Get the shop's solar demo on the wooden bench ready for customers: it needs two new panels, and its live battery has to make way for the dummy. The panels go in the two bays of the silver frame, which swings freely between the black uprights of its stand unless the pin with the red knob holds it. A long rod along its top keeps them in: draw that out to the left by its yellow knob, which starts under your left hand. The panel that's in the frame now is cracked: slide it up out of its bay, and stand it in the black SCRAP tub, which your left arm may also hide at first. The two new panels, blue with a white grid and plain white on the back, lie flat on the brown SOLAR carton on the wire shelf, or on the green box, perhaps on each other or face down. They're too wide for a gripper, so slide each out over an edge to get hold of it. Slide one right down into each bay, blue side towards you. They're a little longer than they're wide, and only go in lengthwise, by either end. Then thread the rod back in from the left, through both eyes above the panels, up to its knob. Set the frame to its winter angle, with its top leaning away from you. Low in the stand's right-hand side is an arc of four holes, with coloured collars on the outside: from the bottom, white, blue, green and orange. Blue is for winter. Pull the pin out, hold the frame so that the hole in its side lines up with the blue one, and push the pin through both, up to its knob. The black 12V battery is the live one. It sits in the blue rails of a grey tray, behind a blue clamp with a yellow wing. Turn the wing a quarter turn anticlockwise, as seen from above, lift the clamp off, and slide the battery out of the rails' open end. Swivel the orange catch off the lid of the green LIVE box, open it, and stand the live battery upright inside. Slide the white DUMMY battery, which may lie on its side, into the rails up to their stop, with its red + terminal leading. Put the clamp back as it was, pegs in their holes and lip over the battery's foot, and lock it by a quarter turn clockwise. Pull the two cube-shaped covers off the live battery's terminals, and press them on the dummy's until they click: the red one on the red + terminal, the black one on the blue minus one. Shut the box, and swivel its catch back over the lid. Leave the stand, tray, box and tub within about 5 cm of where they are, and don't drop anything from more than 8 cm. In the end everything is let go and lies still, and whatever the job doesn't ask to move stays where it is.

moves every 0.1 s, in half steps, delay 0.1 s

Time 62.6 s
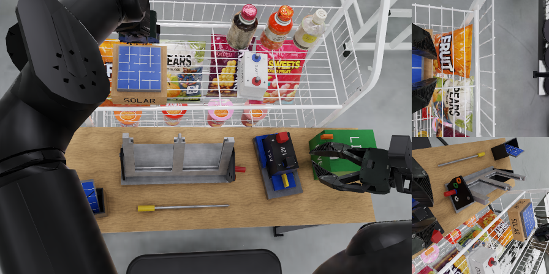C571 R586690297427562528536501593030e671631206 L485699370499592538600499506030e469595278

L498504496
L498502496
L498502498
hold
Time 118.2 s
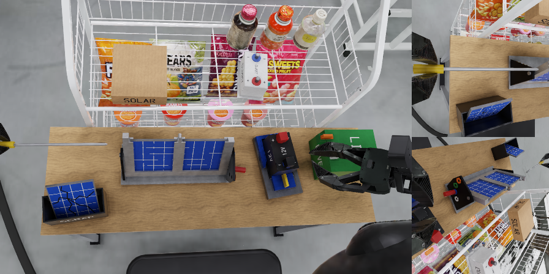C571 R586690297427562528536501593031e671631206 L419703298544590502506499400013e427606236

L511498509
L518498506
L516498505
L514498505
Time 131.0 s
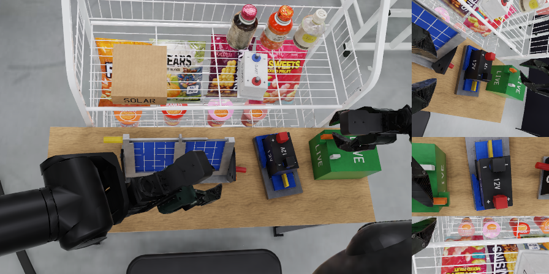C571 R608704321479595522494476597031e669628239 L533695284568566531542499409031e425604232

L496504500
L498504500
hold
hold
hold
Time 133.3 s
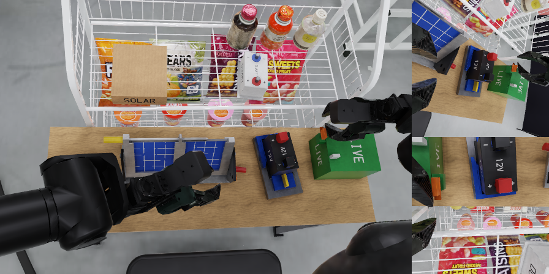C571 R607710329479595522494476597031e663633244 L533696284568567531542499409031e425604232

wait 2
R500482500
R500464500
R500464498500500502500
R501474492
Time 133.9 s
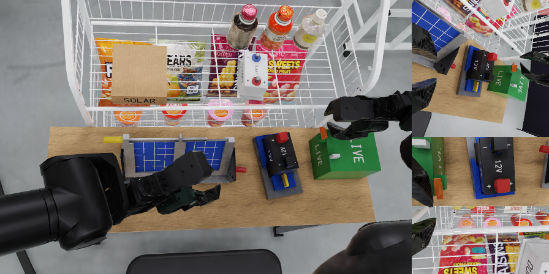C571 R607707329479595521494477597031e663632244 L533696284568567531542499409031e425604232

R506488472491498505500
R508498455485498509500
R515502441483498509500
R516504433481498510500
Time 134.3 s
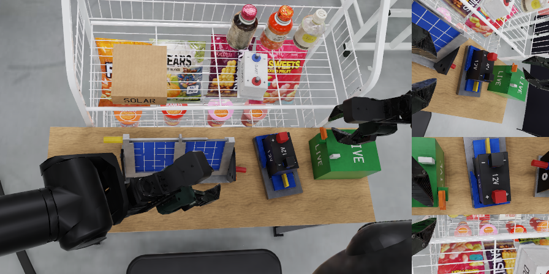C571 R608704324475596516494482598031e666629242 L533696284568567531542499409031e425604232

R516504437481498510500
R509502463490500505500
R507502470492500503500
R505504466490498505500
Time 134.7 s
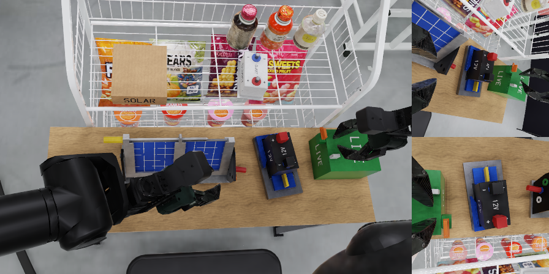C571 R611705312469595504494494600031e671626237 L533696284568567531542499409031e425604232

R508504473492498503500
R508510481494500503500
R505514486
R507514491
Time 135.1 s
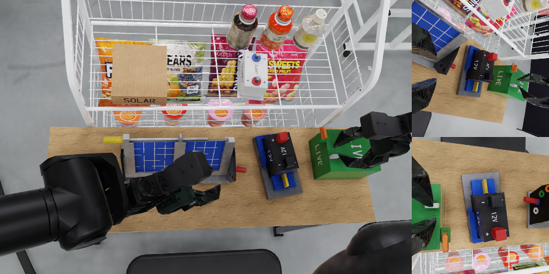C571 R612706307466594498493499600031e672625235 L533696284568567531542499409031e425604232

R504512496
R502514498
R500516498
R500516496
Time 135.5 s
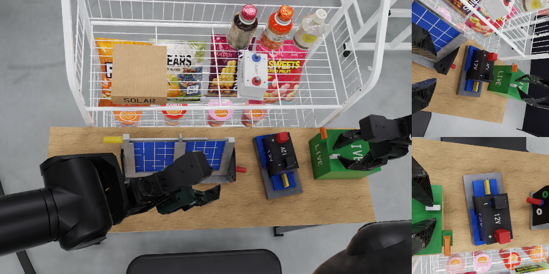C571 R612709306466594498493499600031e672625235 L533696284568567531542499409031e425604232

R502516498
R500512498
R500508498
hold
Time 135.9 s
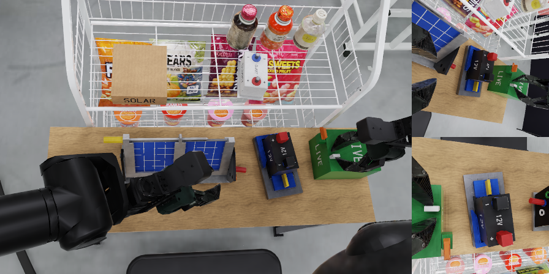C571 R612711306466594498493500600031e671626235 L533696284568567531542499409031e425604232

hold
hold
hold
R500502498498500500477
R500502498498500500477
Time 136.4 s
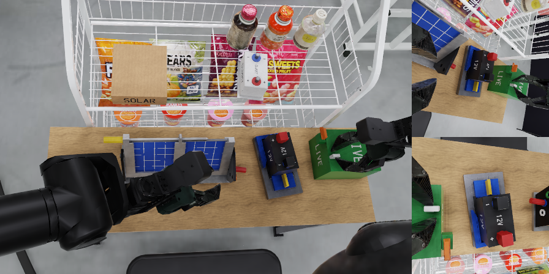C571 R612711306466594498493500600031e671626235 L533696284568567531542499409031e425604232

R500500500498500500483
R500500500500500500495
hold
hold
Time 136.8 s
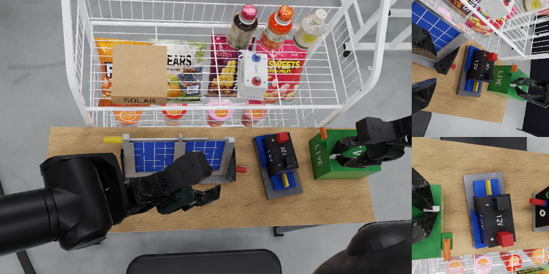C571 R612712306466594498493500600008e671626235 L533696284568567531542499409031e425604232

R508468499499500510500
R514434499498500522500
R530420507500500524500
R537426507500500522500
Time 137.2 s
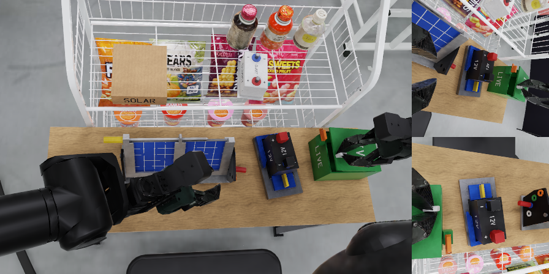C571 R613703305456590496493501600008e674621233 L533696284568567531542499409031e425604232

R547434508498500520500
R555440509498502520500
R565448510500502522500
R573454511500502522500
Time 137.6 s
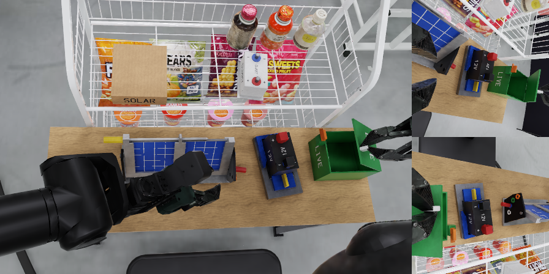C571 R622689306442581494492501600008e679613230 L533696284568567531542499409031e425604232

R577466511498504520500
R578476509498504520500
R553488509501502514500
R551496509501502512500
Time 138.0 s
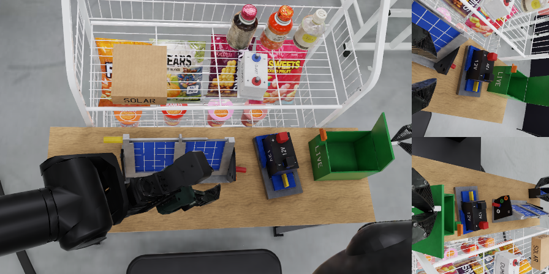C571 R635682307430571494492501600008e679613229 L533696284568567531542499409031e425604232

R556498507499502514500
R555498509499504512500
R532500507499502506500
R524502506499502506500
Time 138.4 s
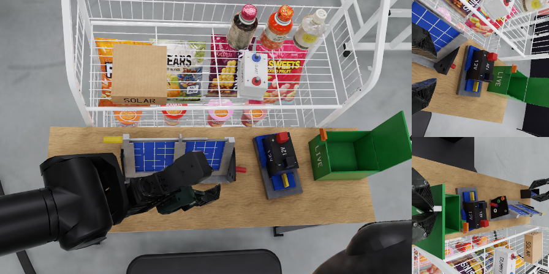C571 R645682308424565494492501600008e676619232 L533696284568567531542499409031e425604232

R526504504499502508500
R526504506499502508500e490506523
R522504506e492500523
R520504504500502502500
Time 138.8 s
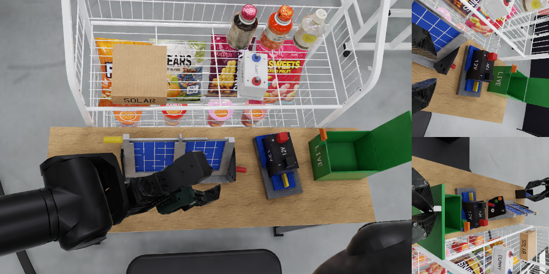C571 R648682308421560493492501600008e673622235 L533696284568567531542499409031e425604232

R516502503502502504500
R516502503501500506500
R516502503
R514500505500502504500e494494522
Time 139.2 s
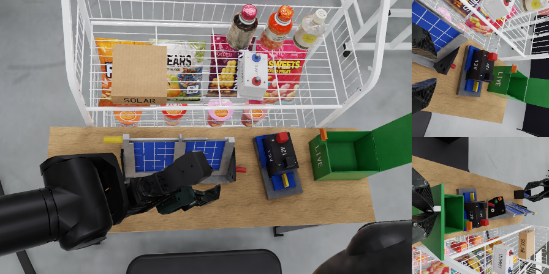C571 R652683308419558493492501600008e671624239 L533696284568567531542499409031e425604232

R508500505e501490512
R506500503
R502498504
R500498504
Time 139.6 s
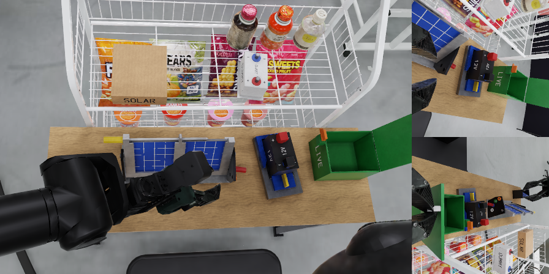C571 R654683308418557493493502600008e670623242 L533696284568567531542499409031e425604232

R500498504
R500498504
R500498502
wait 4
R500500500500500500540
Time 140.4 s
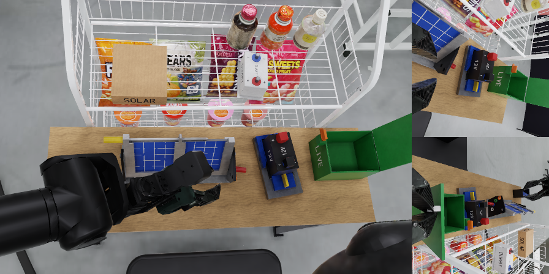C571 R654683308418557494493501600008e670623242 L533696284568567531542499409031e425604232

R500502500500498500540
R522494498498500500540
R542484498498502500540
R533482485498506498530
